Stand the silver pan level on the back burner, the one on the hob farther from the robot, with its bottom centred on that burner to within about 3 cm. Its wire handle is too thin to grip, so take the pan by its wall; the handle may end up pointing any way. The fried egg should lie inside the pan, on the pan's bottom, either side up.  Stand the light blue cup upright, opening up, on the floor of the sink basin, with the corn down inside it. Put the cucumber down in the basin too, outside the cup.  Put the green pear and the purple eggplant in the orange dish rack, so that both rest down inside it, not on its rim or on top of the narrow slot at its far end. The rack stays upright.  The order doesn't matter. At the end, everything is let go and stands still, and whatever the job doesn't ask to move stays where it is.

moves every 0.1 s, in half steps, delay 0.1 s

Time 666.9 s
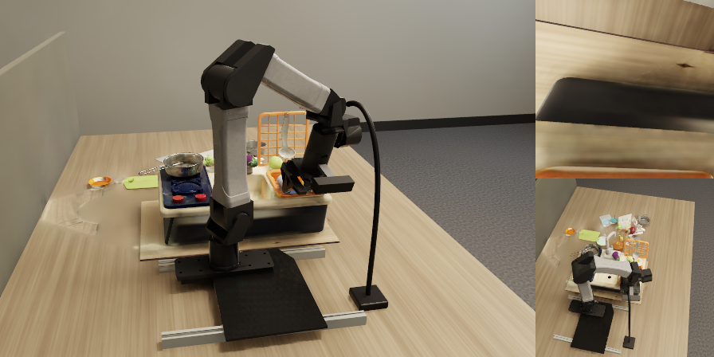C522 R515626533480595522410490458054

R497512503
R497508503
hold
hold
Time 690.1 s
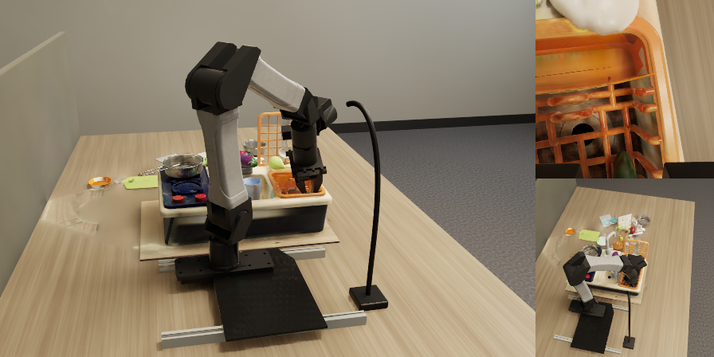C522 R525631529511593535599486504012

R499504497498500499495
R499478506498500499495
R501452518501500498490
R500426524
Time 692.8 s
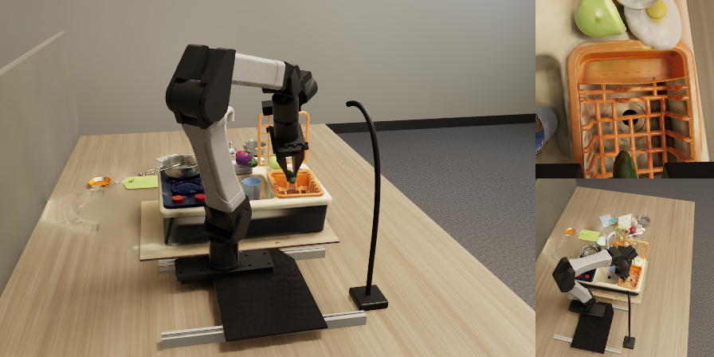C522 R510615525506593537599489509011

R353534478507486529490
R360540492506486531490
R391550496501492527490
R417556495499498523490
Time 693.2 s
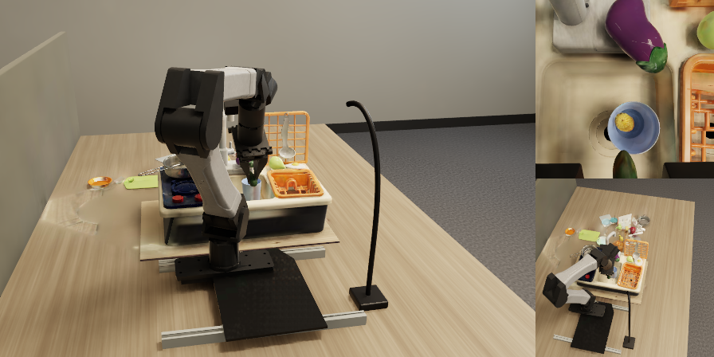C522 R488616524493589545598497522011

R451576487493502517490
R470594485490504513490
R483600479486504512490
R485596474485502509490
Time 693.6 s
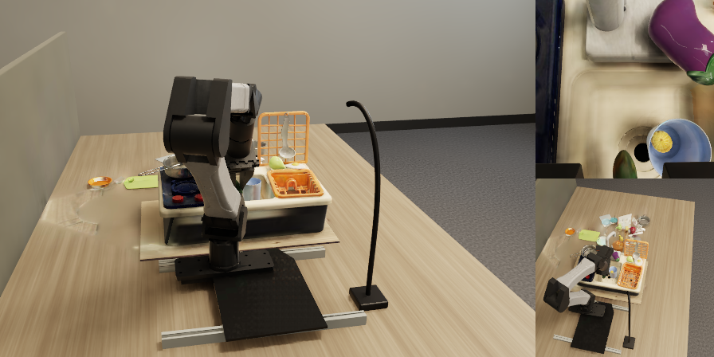C522 R481624525488587548598501522011

R491572481489500506490
R495552487492500503490
R495538487492500503490
R495534482489500504490
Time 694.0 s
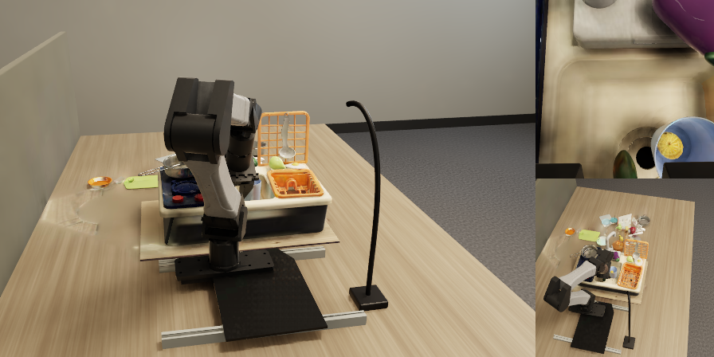C522 R481631526489586549598501521011

R494536480489500504518
R494534480489498504518
R494534480489498504516
R494534480489498504500
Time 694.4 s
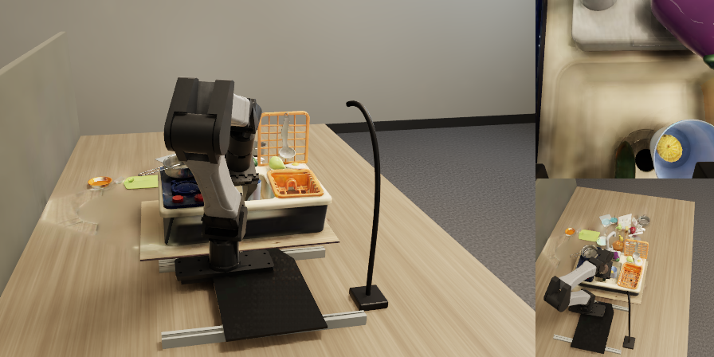C522 R481632526489587548598501521030

R495526482491500505500
R495514491
R496504498
hold
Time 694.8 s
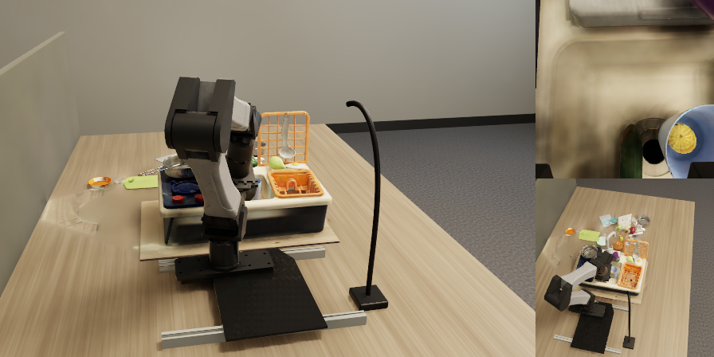C522 R480635523487588545598504521028

hold
hold
hold
hold
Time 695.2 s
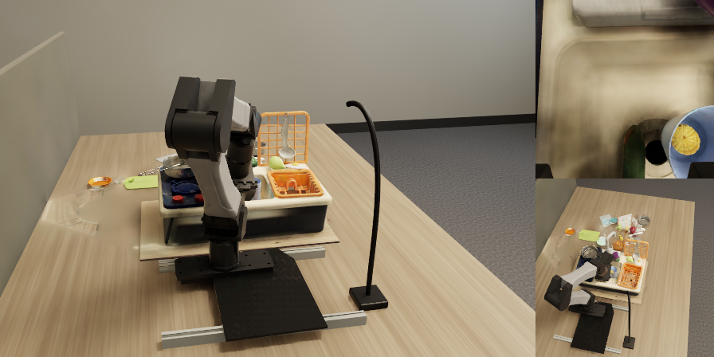C522 R480635523486588545598505521028

R502478505501500498500
R503458512503500497500
R504428515505500498500
R506398527513500495500
R512404532513498495500
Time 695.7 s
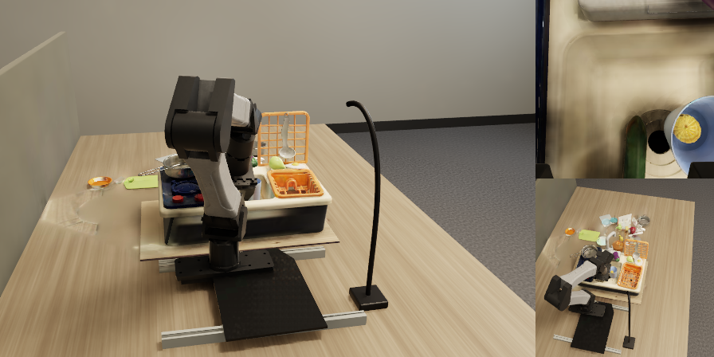C522 R480629522485590542598506521028

R518420529513496495500
R534422543514476493529
R545418557515458491529
R558402582523434488516
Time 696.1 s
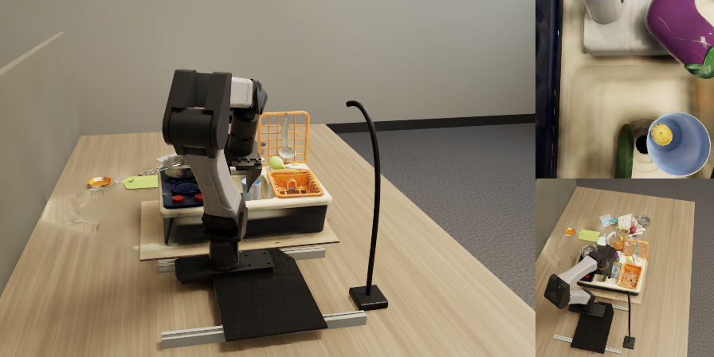C522 R484619526484589543597505526060

R564392593528418486500
R562396594531414485500
R557404590533416484500
R542432575526430485500
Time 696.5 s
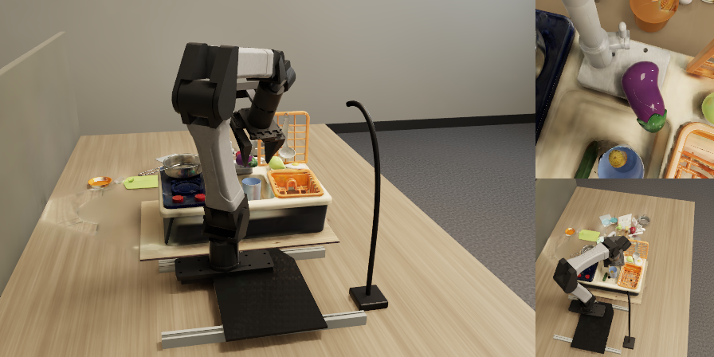C522 R494606538471587541582501557058

R531454564521444487500
R509494545511458490500
R496522533504470491500
R495516522503480493500
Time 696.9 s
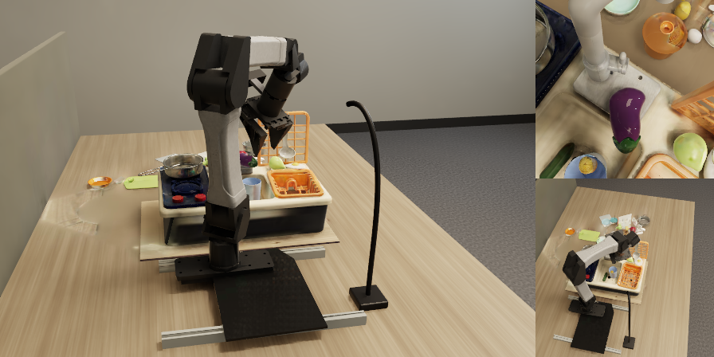C522 R498605546465585539567494574058

R492510509500488496500
R495504502499492497500
R497502503499494497500
R497504503
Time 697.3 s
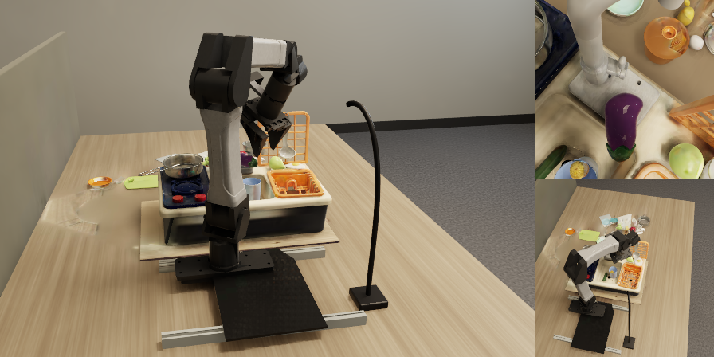C522 R497606547464585538565493576058

R497502503
R497502501
hold
hold
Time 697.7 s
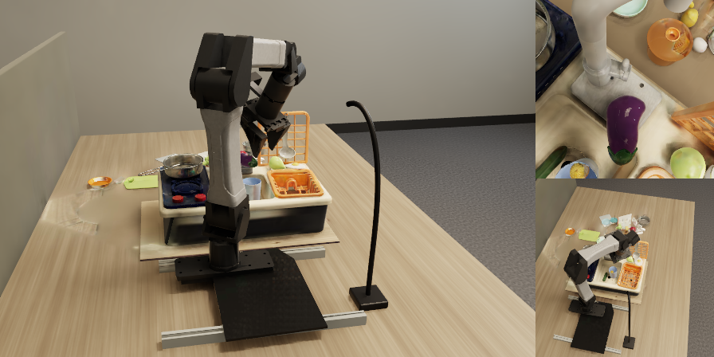C522 R496606547464585537563493577058

hold
hold
R484506511504500506500
R466514522507502514500
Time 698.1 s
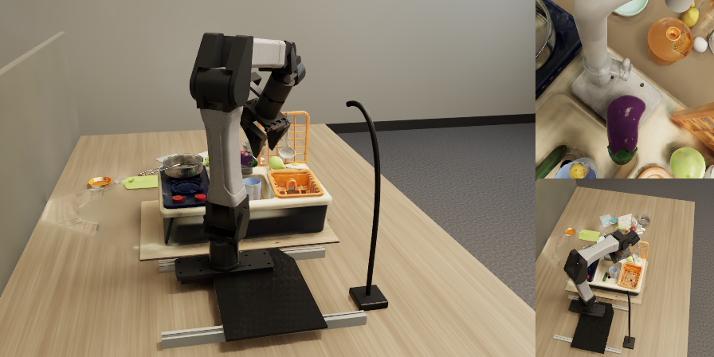C522 R496606547464586537563493577058

R448528534511500520500
R434536537510500528500
R436536533508502527500
R442536527503504523500
